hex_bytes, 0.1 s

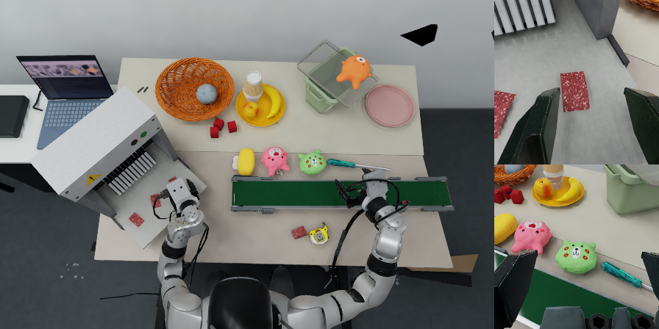R 289 808 271, -34 43 84, 93 1 37, 82. L -207 909 277, -40 51 76, 88 -1 47, 48. Camera 1034, 0 93 36, 100 0 0

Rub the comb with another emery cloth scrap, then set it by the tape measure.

80080080080080080000080C7DF81583B8097DB684
